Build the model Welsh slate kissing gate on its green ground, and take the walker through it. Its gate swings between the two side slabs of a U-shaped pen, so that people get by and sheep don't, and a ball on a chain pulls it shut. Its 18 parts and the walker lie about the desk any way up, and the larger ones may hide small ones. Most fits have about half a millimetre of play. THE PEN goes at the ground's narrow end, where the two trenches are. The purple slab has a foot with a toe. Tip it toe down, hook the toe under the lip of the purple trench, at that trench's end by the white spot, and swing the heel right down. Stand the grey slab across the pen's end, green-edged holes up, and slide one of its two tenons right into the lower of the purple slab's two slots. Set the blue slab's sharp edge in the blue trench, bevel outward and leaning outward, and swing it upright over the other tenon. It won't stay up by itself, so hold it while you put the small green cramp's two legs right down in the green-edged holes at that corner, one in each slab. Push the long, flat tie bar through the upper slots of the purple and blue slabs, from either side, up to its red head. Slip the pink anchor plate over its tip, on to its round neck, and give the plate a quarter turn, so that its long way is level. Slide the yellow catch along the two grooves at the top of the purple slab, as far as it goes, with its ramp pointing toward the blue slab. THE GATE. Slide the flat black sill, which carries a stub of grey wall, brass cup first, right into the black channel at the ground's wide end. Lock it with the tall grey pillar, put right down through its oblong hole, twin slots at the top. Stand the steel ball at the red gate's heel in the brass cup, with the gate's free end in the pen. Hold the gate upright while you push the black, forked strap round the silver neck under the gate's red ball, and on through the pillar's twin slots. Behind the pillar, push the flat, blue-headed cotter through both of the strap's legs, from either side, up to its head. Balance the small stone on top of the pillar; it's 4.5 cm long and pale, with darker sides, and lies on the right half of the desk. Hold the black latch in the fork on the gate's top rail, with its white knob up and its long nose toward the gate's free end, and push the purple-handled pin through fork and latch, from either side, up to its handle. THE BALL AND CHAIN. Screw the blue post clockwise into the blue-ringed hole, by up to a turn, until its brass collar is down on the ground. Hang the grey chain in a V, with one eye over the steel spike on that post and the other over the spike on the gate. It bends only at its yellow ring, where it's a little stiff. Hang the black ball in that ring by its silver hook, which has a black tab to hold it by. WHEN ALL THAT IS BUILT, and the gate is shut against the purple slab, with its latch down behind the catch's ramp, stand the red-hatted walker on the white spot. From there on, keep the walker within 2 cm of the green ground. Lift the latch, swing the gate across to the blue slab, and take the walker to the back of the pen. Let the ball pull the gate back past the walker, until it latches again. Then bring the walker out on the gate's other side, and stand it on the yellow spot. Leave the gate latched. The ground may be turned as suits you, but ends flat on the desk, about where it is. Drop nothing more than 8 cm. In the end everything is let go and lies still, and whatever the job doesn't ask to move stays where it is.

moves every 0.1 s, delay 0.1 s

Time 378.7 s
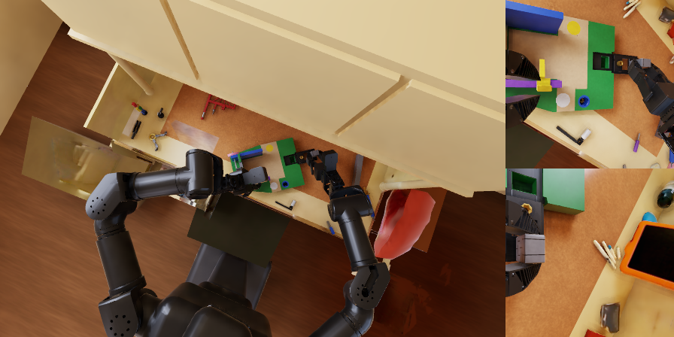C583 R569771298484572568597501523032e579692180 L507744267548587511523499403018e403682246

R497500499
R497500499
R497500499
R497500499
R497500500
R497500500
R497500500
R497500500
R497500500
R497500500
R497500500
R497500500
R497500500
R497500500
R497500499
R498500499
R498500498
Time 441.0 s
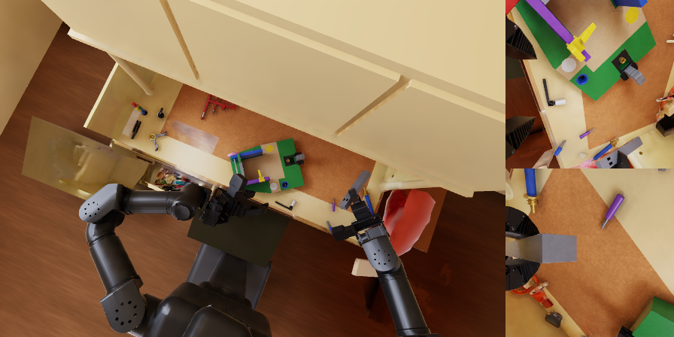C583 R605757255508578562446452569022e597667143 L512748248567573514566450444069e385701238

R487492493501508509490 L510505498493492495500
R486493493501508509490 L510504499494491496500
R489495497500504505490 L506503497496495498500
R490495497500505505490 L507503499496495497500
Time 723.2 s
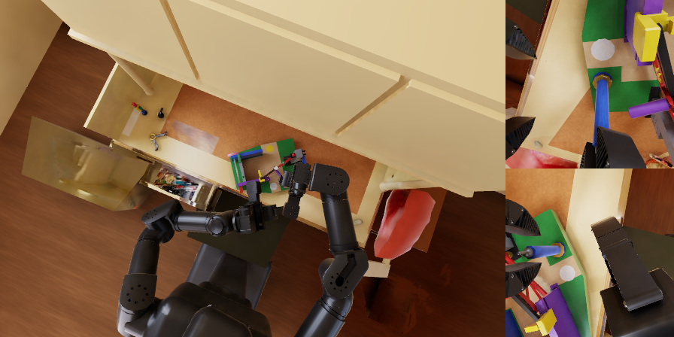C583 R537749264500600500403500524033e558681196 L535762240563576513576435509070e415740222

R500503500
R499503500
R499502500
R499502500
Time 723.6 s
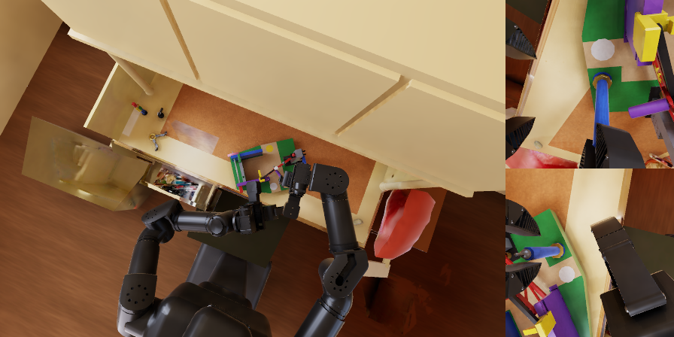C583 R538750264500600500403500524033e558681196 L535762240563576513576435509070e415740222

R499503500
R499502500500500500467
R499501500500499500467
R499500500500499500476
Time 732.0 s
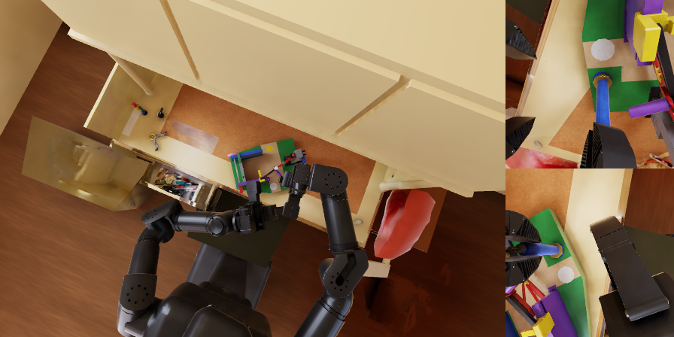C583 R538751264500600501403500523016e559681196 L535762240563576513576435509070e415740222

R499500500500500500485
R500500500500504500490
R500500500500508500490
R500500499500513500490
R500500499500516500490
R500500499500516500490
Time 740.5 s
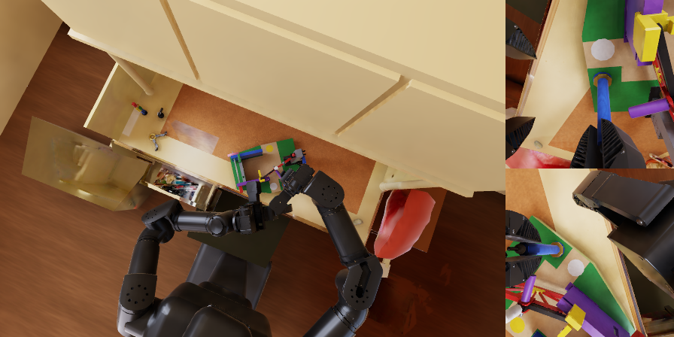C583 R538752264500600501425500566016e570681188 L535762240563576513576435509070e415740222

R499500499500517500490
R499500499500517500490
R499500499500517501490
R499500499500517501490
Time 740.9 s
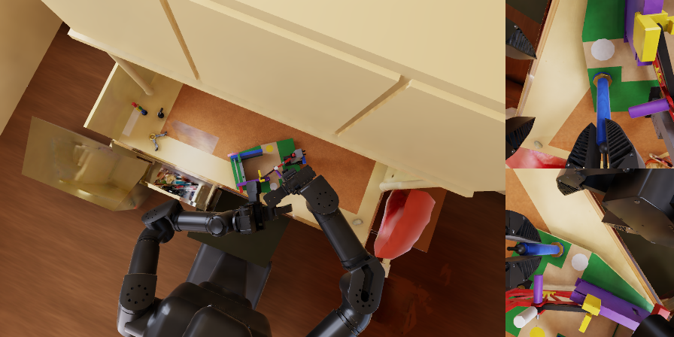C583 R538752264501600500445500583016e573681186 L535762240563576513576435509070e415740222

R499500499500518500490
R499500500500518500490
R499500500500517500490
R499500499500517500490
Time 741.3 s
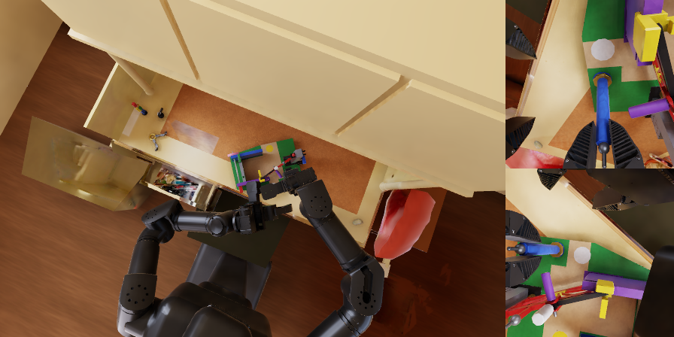C583 R538752264500600500469500595016e574680186 L535762240563576513576435509070e415740222

R499500500500517500490
R499500500500517500490
R499500500500518500490
R499500500500518500490
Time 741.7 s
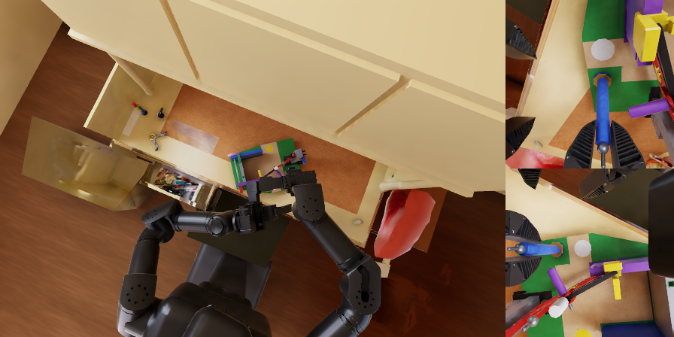C583 R538752264501600500495500600016e573681187 L535762240563576513576435509070e415740222

R499501500500516500490
R499500500501515500490
R499500500501511500490
R499500500500507500490
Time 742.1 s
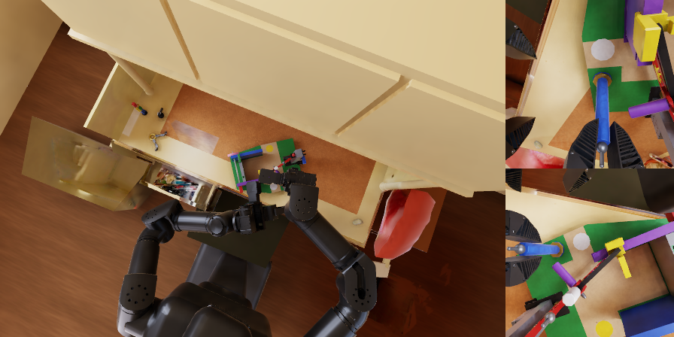C583 R538752264501600500518500598016e571681188 L535762240563576513576435509070e415740222

R499500501500504500490
hold
hold
hold
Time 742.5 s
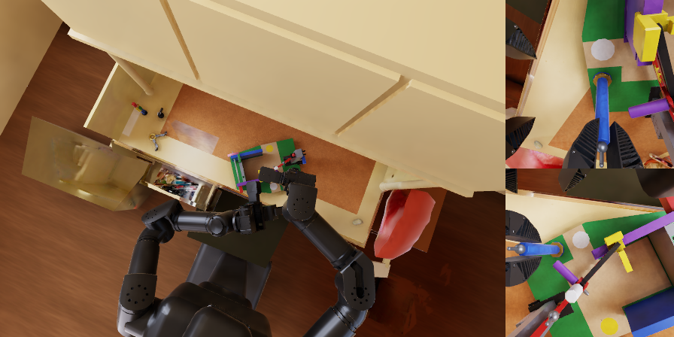C583 R538752264501600500523500597016e570681189 L535762240563576513576435509070e415740222

R499500501500500500518
R499500501500500500518
R499500500500500500516
R501500499500500500507
hold
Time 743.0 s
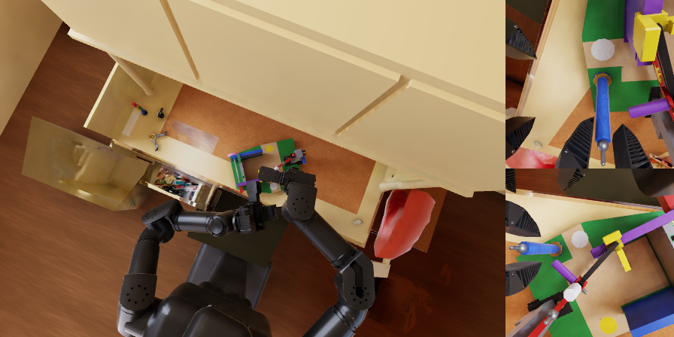C583 R537752264501600500523500597032e570681189 L535762240563576513576435509070e415740222

hold
hold
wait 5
R500500500500500500467
R500500500500500500467
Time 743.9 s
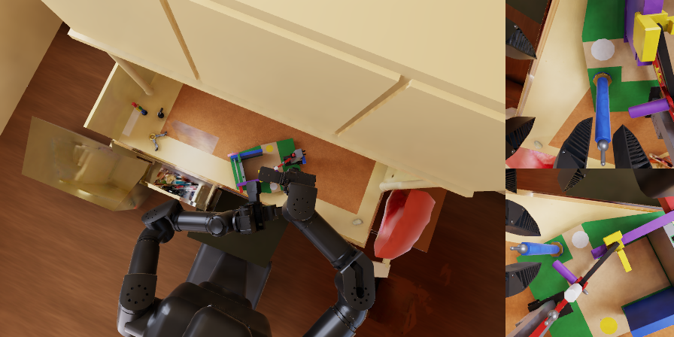C583 R537752264501600500523500597028e570681189 L535762240563576513576435509070e415740222

R500500500500500500476
R500500500500500500485
R500500500500500500485
R500500500500500500485
R500500500500504500490
R500500500500508500490
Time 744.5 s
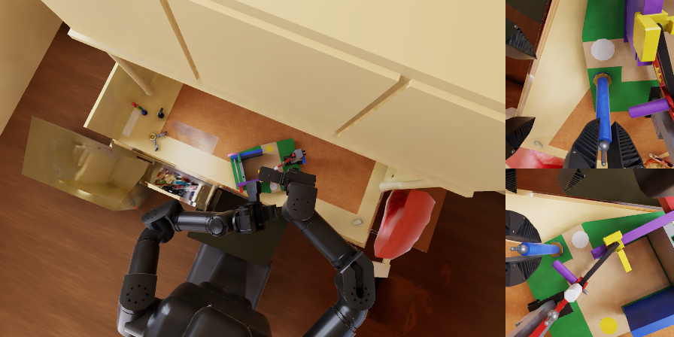C583 R538752264501600500524500597016e570681189 L535762240563576513576435509070e415740222

R499501501500511500490
R499501501500514500490
R499501501500515500490
R499501501500515501490
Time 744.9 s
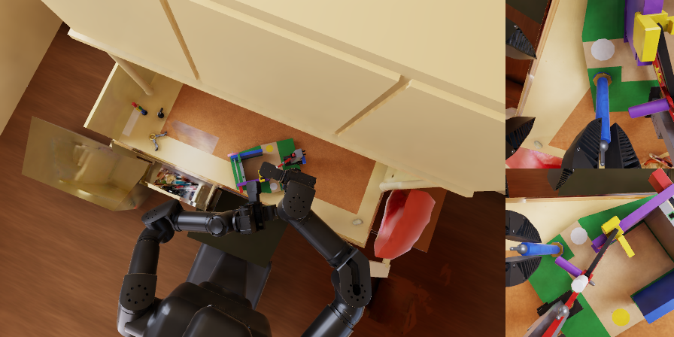C583 R538752264501600500541500591016e567682191 L535762240563576513576435509070e415740222

R499501501500514501490
R499501501500514500490
R499501501500515500490
R499501501500515500490
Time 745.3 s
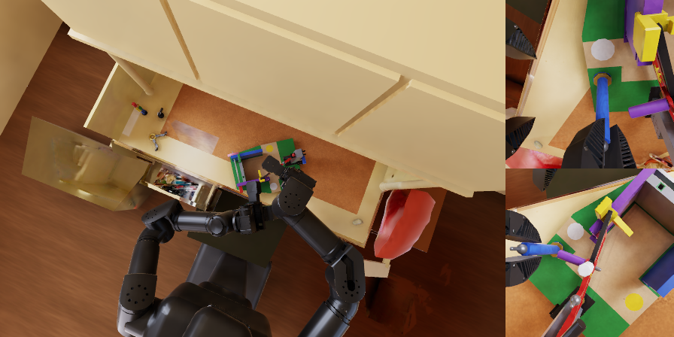C583 R538752264500600500559500580016e564683193 L535762240563576513576435509070e415740222

R499501501500515500490
R500501500500515500490
R500501500500515500490
R500500500500516499490e481466507
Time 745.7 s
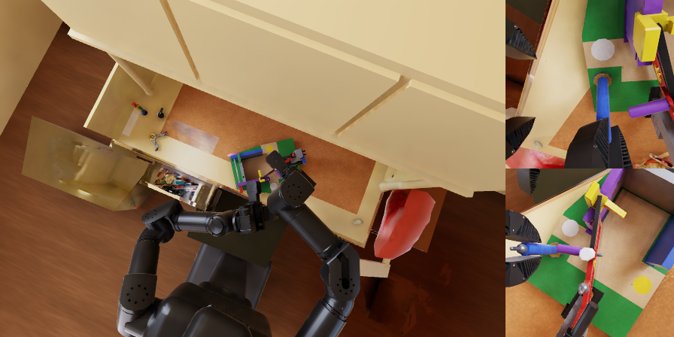C583 R537752264500600500574500567016e559680196 L535762240563576513576435509070e415740222

R501500500500518499490e480473507
R501500500500518499490e481481506
R501500500500514500490
R501500500500509500490
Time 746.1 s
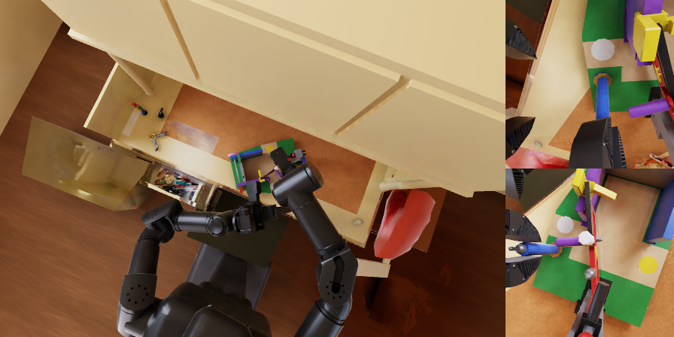C583 R537752264500600501587499550017e553671198 L535762240563576513576435509070e415740222

R500500500499505500490
hold
hold
hold
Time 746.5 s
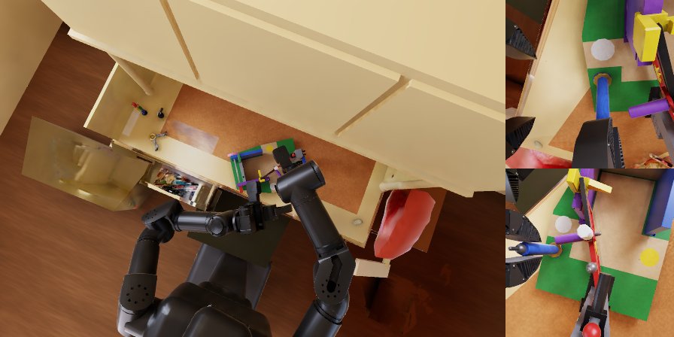C583 R537752264500600500589500545017e551671198 L535762240563576513576435509070e415740222

hold
R500500500500500500517
R500500500500500500517
R500500500500500500515
R500500500500500500507
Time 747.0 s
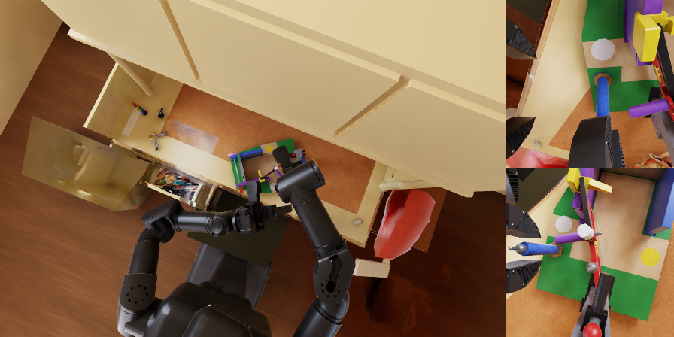C583 R537752264500600500590500545029e551671198 L535762240563576513576435509070e415740222

hold
hold
hold
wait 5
R500493500 L498496501500502501460
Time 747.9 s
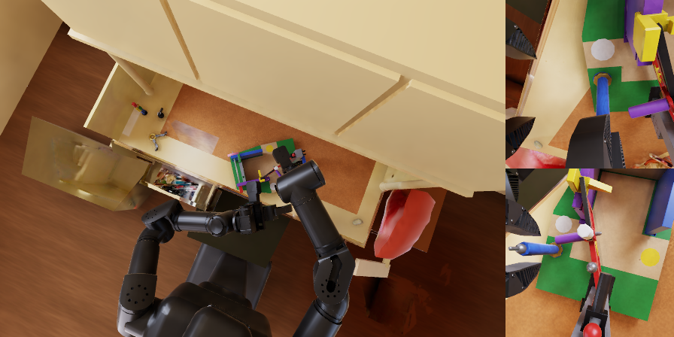C583 R537752264500600500590500545033e551671198 L535762240563576513576435509070e414740223

R500487500 L495492503501504501460
R500485501 L494489505503504501466
R500486501 L494492504503505501485
R500486500 L495494503503507502495
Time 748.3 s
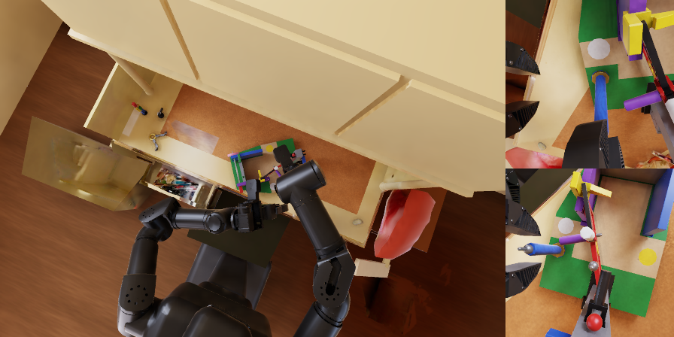C583 R537748264500600499590500544033e550667198 L533759241563577511577437504031e413737225

R501485501e495480497 L495495505503507502500e493484514
R501484501e494479496 L495495505503507502500e493483515
R505485502 L495496504503506502500
R503487501 L493496505503507502500
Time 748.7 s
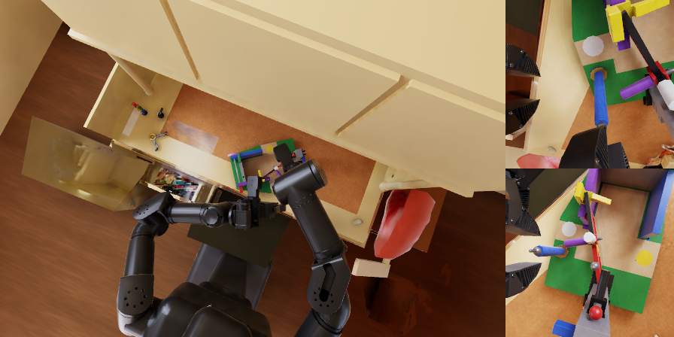C583 R537742264500600499590500545033e548661197 L531757242562578507579439493028e410732230

R501488501 L489495506504510503500
R501488501 L487494509505510503500
R500492500e494486497 L493494507503506501500
R501496500e495487497 L492496506502506501500e493485509
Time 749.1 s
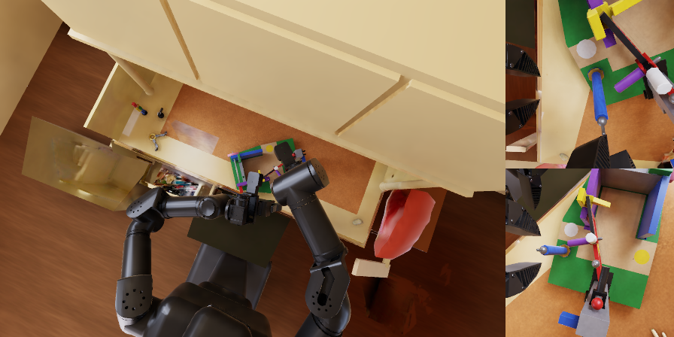C583 R537738264499600499590501544033e547658196 L527755244559580503579442480028e408727233

R505498501 L489496505503508502500e492482510
L487495510505508503500
L488495507504508503500
L488496508503508502500
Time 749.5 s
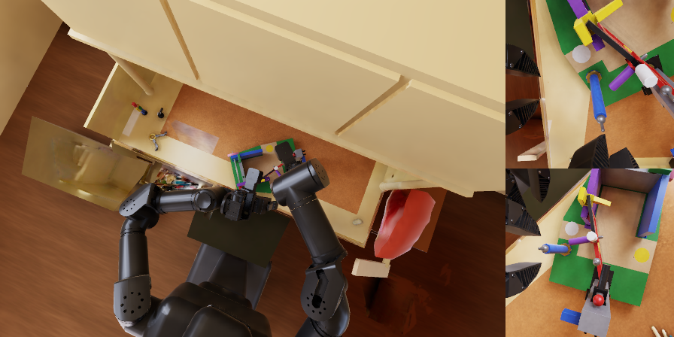C583 R538737264500600500590500544033e545656196 L522754246557582500578446468028e405721237

L488497508503507502500
Re496493498 L487497508503507502500
Re496492498 L487496507503507502500
R505499500 L488497507502506502500
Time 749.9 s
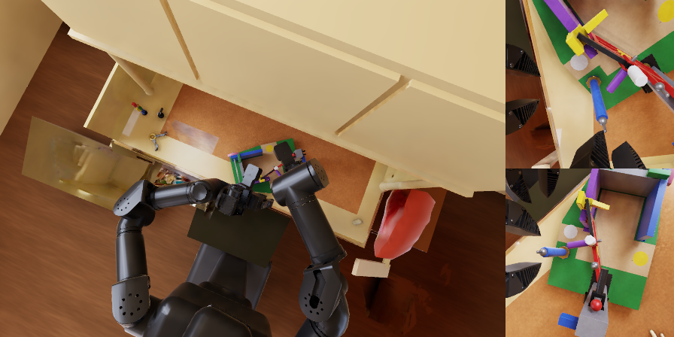C583 R537737264500600499590501545033e545655196 L517752248555584497575450458028e403717238

R501500500 L489497506502506502500
L488497507503506502500
L487497508503506501500
L487497507502506501500
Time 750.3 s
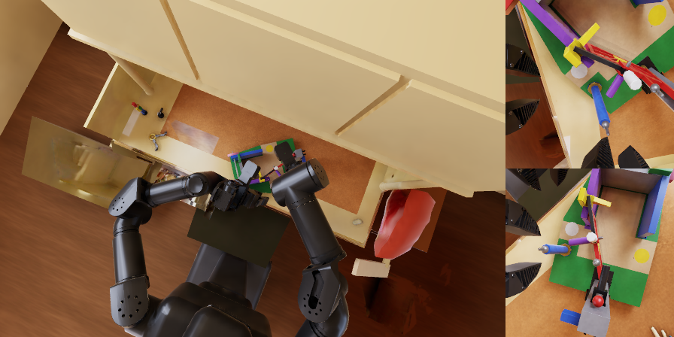C583 R538737264500600499590500544033e544654196 L512751250552585495572453449028e402713240

L487497507502506502500
L491498506502504502500
L490498506502504501500
L488499506502505502500
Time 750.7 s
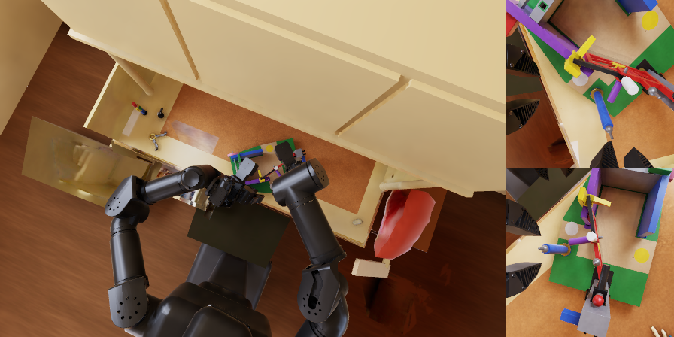C583 R538737264500600500590500544033e544654196 L507750253550587494569456442028e400710241

L487498508502505502500
L487498507502506501500
L487498507502506501500
L487497508503505502500
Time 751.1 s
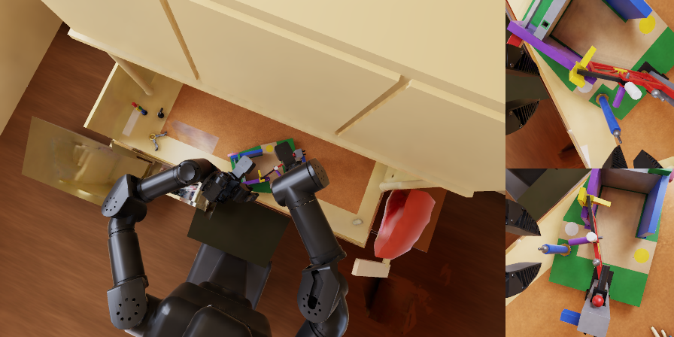C583 R538737264500600500590500544033e544654196 L502750255547588492564459435028e399707241

L492498505502503501500
L492499505501503501500
L489499506501504501500
L487498508502505502500
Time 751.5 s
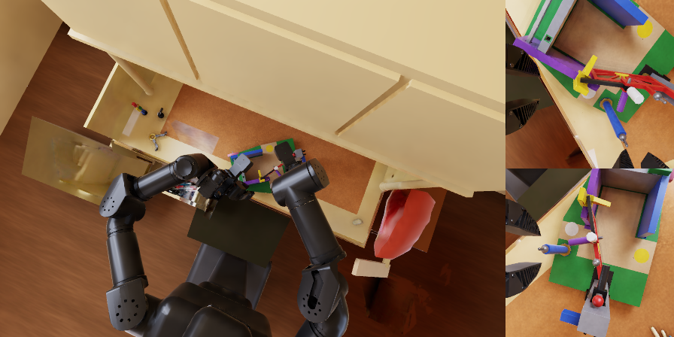C583 R538737264500600500590500544033e544654196 L498749257545589491561462430028e399705242

L487498507502505502500
L488498507502505501500
L487499507502505501500
L489498507502504501500
